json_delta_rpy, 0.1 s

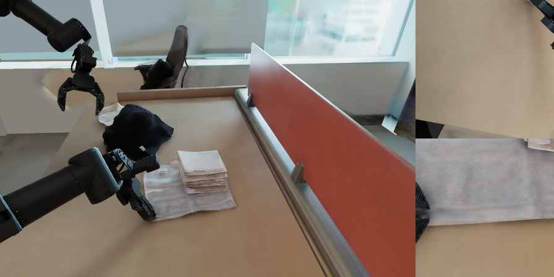R 513 -16 17, 40 3 -92, 7 -100 -1, 9. L 268 276 249, -5 -66 -75, -87 -33 36, 108. Camera 617 -669 687, 11 86 -51, 99 -12 0

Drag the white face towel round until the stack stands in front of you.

{"right": {"grip": 0.00}}
